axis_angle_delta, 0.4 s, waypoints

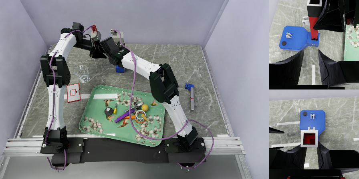R 494 37 152, 86 -5 -50, -5 -100 1, 24. L 508 122 147, 3 -93 -36, -100 -4 1, 37. Camera -197 -38 878, 53 -2 -85, -1 -100 1

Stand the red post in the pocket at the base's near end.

right position: 0.0 0.2 0.2; rotation: 0.79 -0.60 0.11 0.7; gripper: 1.0
left position: 0.0 0.0 -0.1; rotation: 0.96 -0.08 0.27 0.2; gripper: 3.8
